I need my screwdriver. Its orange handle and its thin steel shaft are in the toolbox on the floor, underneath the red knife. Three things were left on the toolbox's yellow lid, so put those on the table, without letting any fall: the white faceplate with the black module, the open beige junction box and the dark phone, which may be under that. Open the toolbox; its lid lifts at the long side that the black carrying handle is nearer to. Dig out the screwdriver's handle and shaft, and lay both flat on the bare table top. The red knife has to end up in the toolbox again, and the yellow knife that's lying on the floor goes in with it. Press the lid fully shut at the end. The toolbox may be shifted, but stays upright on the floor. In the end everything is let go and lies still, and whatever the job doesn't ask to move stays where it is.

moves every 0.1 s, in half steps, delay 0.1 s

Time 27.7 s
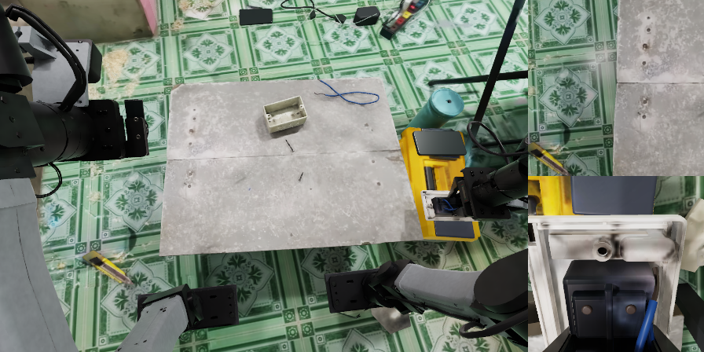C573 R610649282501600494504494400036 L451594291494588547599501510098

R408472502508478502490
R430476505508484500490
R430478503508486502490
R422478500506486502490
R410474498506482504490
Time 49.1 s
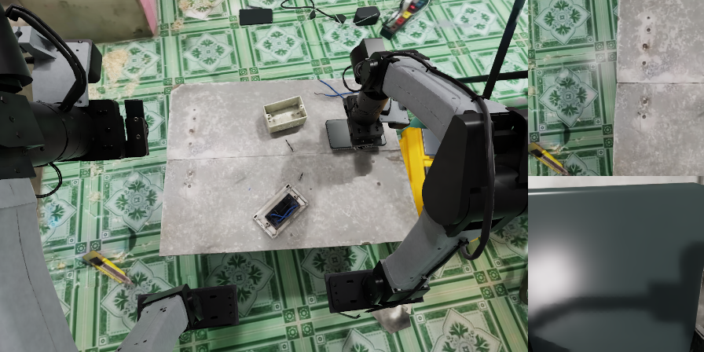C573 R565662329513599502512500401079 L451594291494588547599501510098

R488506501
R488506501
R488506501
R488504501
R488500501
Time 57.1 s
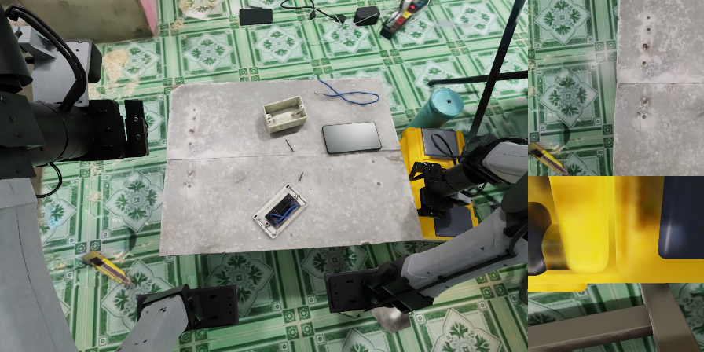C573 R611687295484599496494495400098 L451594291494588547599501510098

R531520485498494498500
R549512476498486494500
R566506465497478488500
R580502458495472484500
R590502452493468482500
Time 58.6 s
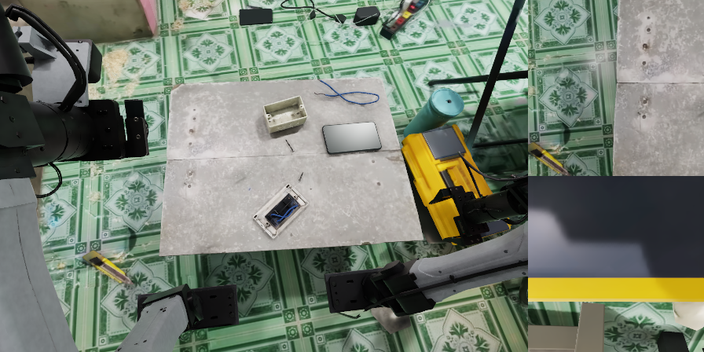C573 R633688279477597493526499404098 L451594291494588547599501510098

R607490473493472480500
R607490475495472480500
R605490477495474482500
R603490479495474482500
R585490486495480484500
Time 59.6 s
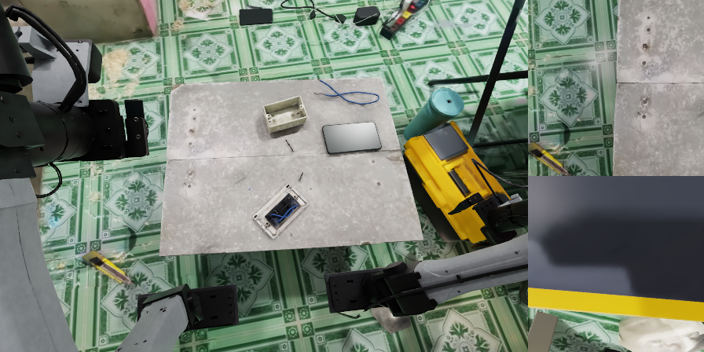C573 R644688275479597490547501412098 L451594291494588547599501510098

R525452483502478458500
R513438481502470456500
R503440488504462460500
R498452498506456464500
R496468506504454468500
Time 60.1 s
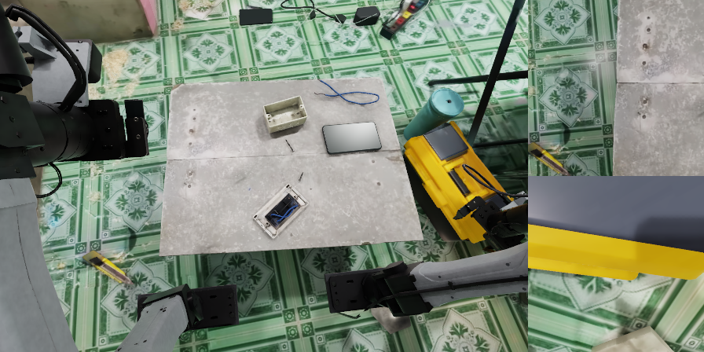C573 R646683272506600495560492421098 L451594291494588547599501510098

R494472510503454470500
R497474514506452468500
R499474514506452468500
R497476516506452468500
R497480520508452468500
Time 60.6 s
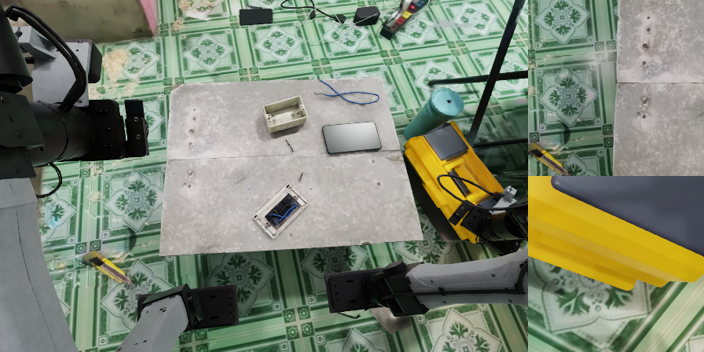C573 R645681273529595506578480441098 L451594291494588547599501510098

R495482522507452470500
R495482524507450470500
R495482526507450470500
R495484528509450470500
R493484528509450472500
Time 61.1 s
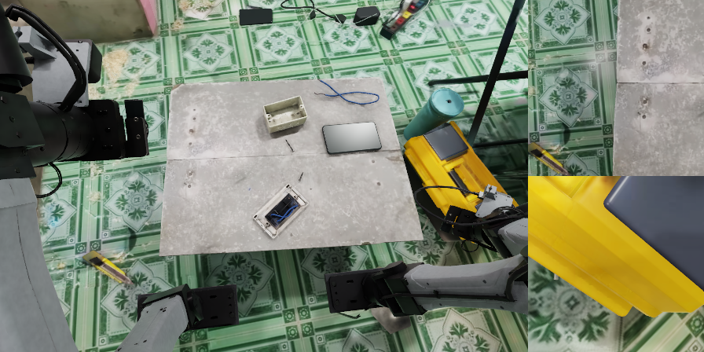C573 R644681276545587523586465464098 L451594291494588547599501510098

R493486524509450472500
R493486524509452470500
R491490524509450472500
R485502523507450476500
R483506523505450476500
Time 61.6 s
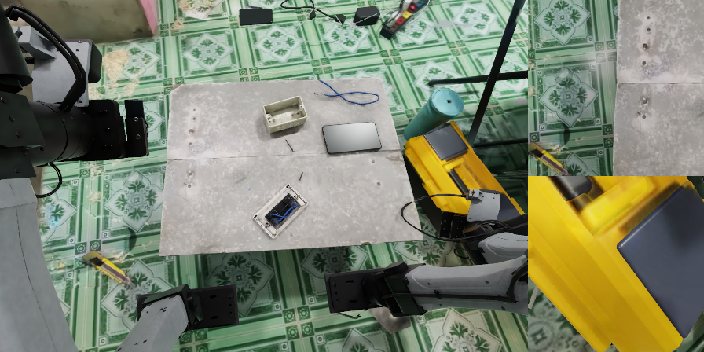C573 R645679279553574540584449483098 L451594291494588547599501510098

R481506525507450476500
R481504525507450476500
R481504525507448476500
R481500527507448474500
R481498527509448474500
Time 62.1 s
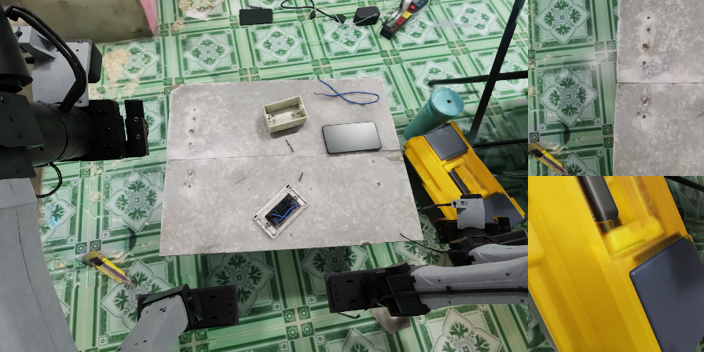C573 R645680282553562558575434503098 L451594291494588547599501510098

R479498527509446472500
R479498527511446473500
R482494531511446471500
R490490534514446469500
R496488532516448465500
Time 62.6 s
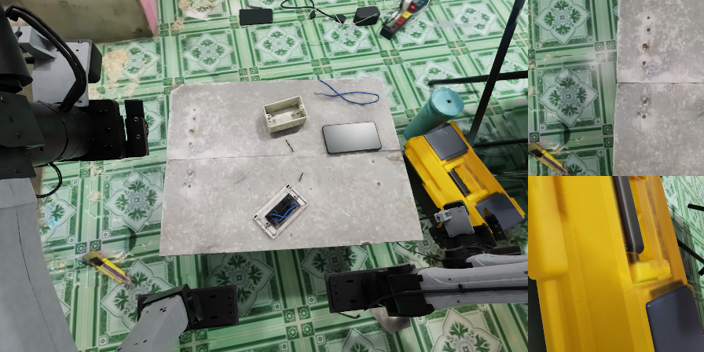C573 R642682285541549577558421520098 L451594291494588547599501510098

R495492530516448465500
R491496530516448465500
R493510526511458473500
R497518520509470478500
R499522514509480484500
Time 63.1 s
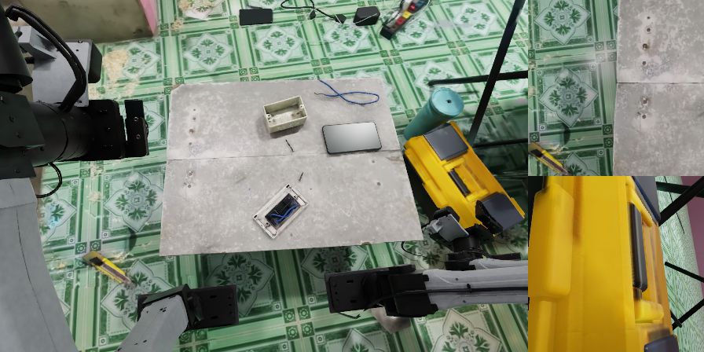C573 R641686288528539588539412527098 L451594291494588547599501510098

R502512510506488490500
R502512508504492496500
R504508508504494496500
R506512506504496496500
R504512506504496498500
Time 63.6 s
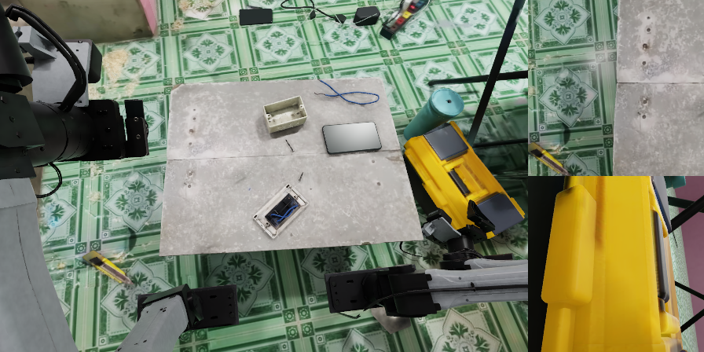C573 R641689288527538589536411527098 L451594291494588547599501510098

R506514506
R506512506
R506510506
R504504506
R506500506
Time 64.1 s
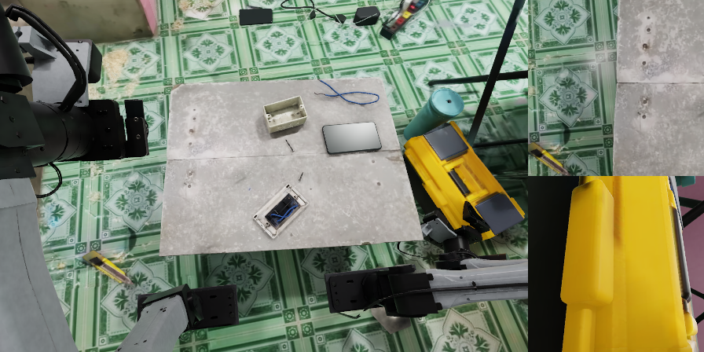C573 R641693288527538589536411527098 L451594291494588547599501510098

R506496506
R506496506
R504494506
R504496506
R504496506
R504496506
R504496506
R504494506
R504496504
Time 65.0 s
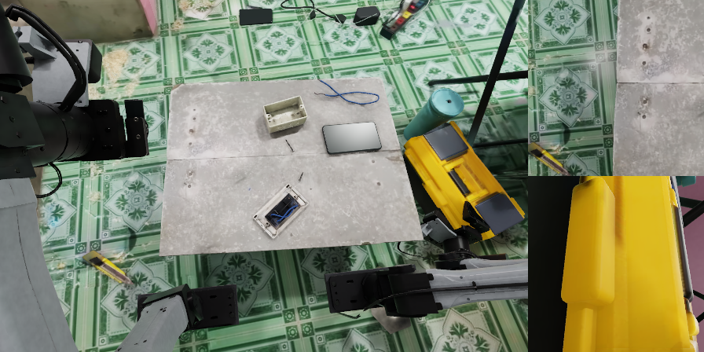C573 R641693288526537589535410527098 L451594291494588547599501510098

R502498504
R502498502
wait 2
R501498514
R503498526500502502500
R506500536500504506500
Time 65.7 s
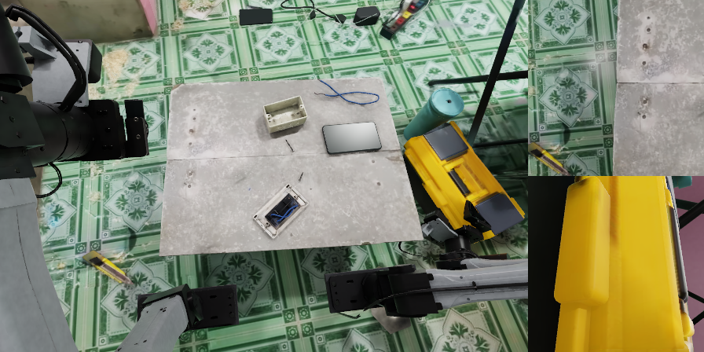C573 R642692290526535590533409526098 L451594291494588547599501510098

R506506538500506510500
R516506533498508508500
R523506529498510508500
R527506525498510506500
R531504526498510506500
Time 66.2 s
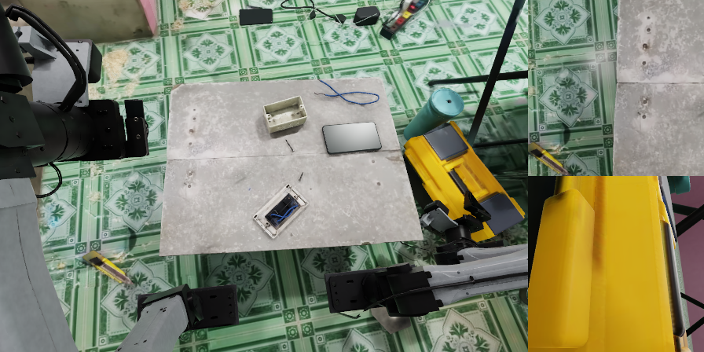C573 R643692296525536590535410526098 L451594291494588547599501510098

R531504522498510502500
R527502515498508502500
R520492509496510502500
R518478509496510502500
R518466509496514502500
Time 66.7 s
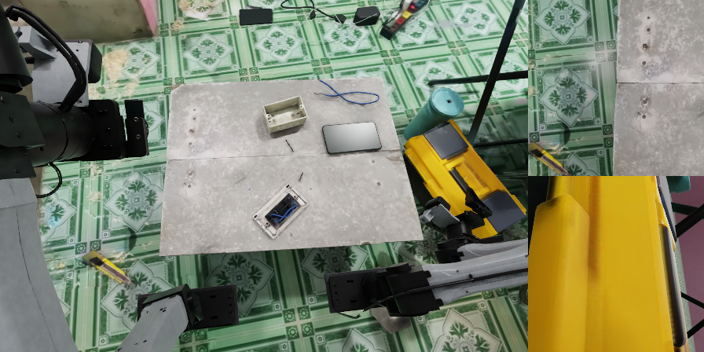C573 R644692298526537589536411526098 L451594291494588547599501510098

R520454509496514498500
R518446509496518496500
R516448509494520498500
R517444511492522498500
R523434513494524494500
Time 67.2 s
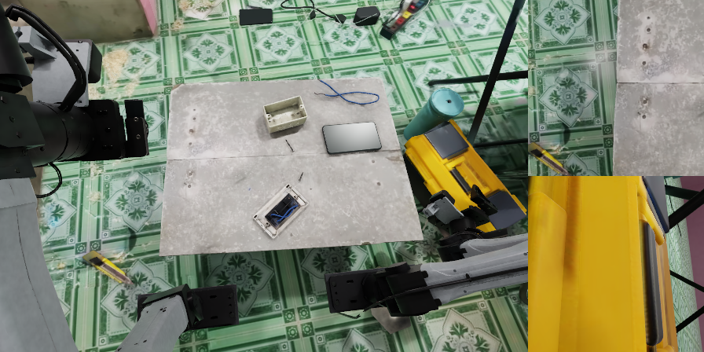C573 R645687299534543584540413529098 L451594291494588547599501510098

R529426517494526492500
R535424520492530490500
R541418522493534488500
R547414522493534486500
R551414523495534486500
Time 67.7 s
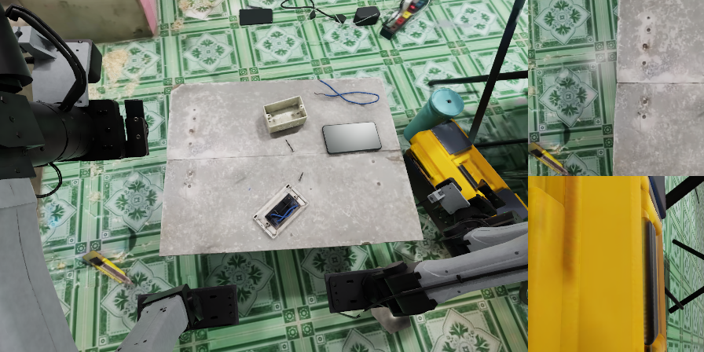C573 R646681301545553572546417533098 L451594291494588547599501510098

R553412523497532484500
R549422518501524482500
R547432516507518482500
R547448514509514482500
R549460516509512482500
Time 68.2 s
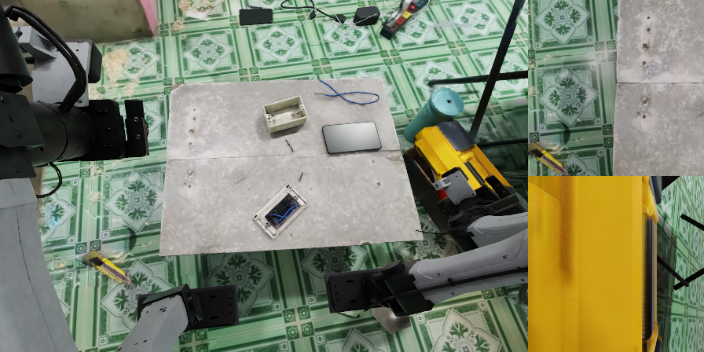C573 R648678302551557564549419533098 L451594291494588547599501510098

R551468517509510480500
R551476517507510482500
R547480516505508484500
R539476514505508486500
R537480512505508486500
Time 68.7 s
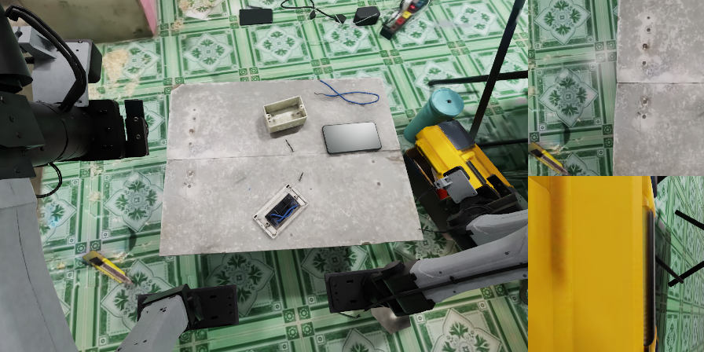C573 R650679303553555565547417531099 L451594291494588547599501510098

R535484512505508488500
R536488510503508488500
R532488508502506490500
R528486507502506490500
R524486505502506492500
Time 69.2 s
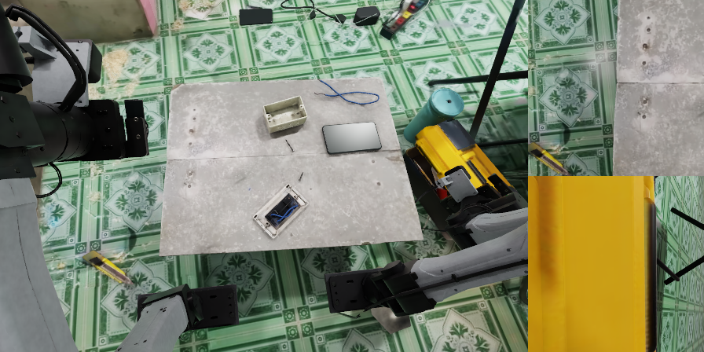C573 R652680304555553565545416530099 L451594291494588547599501510098

R522484505502506492460
R522484505502506492460
R526476507502506490460
R526474507504506490460
R526472507504506490460
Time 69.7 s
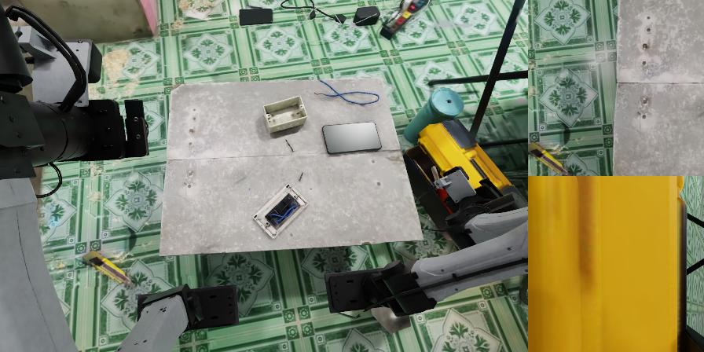C573 R652681304554554564546417531068 L451594291494588547599501510098

R526474507504506490460
R526474507504506490490
R526474507504506490490
R526474507504506490490
R526474507504506490490
R526474507502506490490
R526474507502506490490
R526474507502506490490
R526474507504506490490
R526474493504506490490
R527474479505506488490
R526474465505506488490
R526476451503506488490
R523482437500510490460
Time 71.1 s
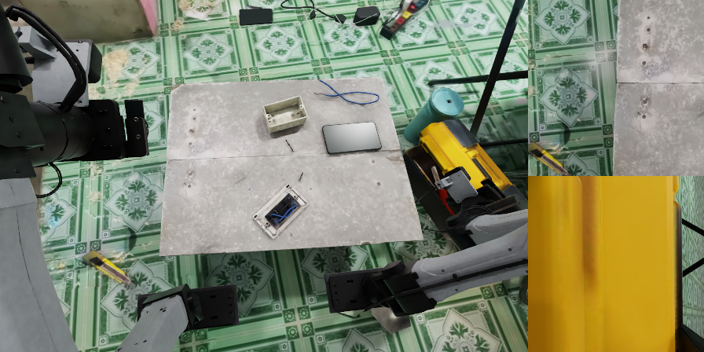C573 R653679303553551568543415529065 L451594291494588547599501510098

R523484429498512490460
R524486427496514492460
R524488425496514492490
R524488423496516492490
R522488421496516492490
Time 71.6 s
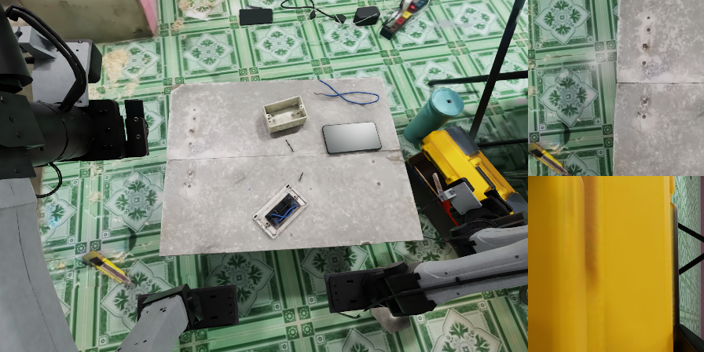C573 R653679296553548570541414529063 L451594291494588547599501510098

R521488435496518494490
R521488449496518494490
R520490469496518496536
R519492481496518496536
R517492483496516498528
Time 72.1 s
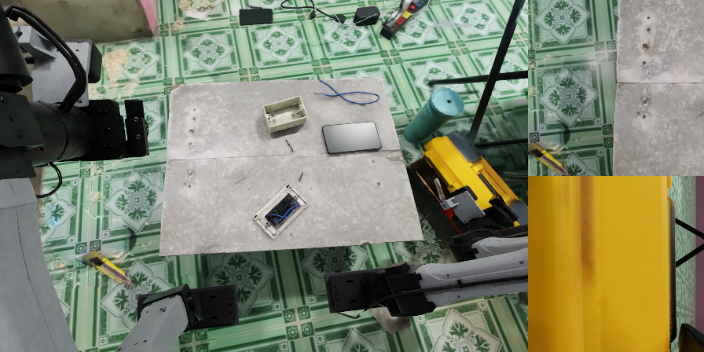C573 R656678290559547566539412528097 L451594291494588547599501510098

R502496494498508502500
R508478502498506506500
R517460511496506510500
R531436520496506508500
R539424526496506504500
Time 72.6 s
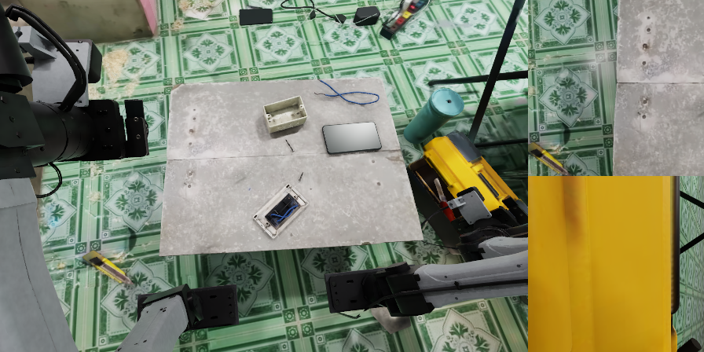C573 R659675290557556560548418531098 L451594291494588547599501510098

R543430528494508510500
R554418533493508512500
R572406544493510512500
R586398550494510510500
R576408544498510500500
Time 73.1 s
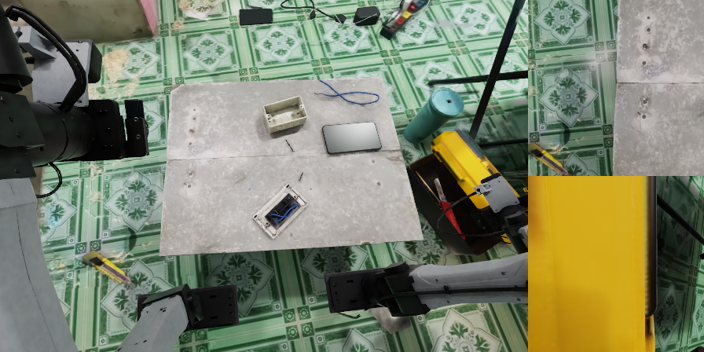C573 R666670294545574550565434538098 L451594291494588547599501510098

R580418542496510502500
R576442538489510511500
R572452536490510510500
R580460538490510510500
R580474538485510515500
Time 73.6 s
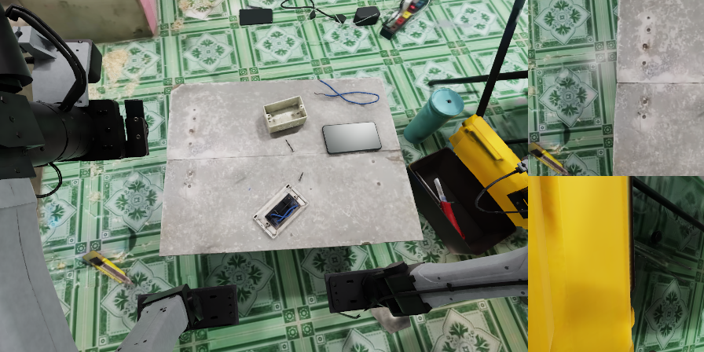C573 R679661301539582541573445540098 L451594291494588547599501510098

R572480534487508511500
R574488536485508511500
R574498534483508519500
R561502527487506511500
R555502525492506504500
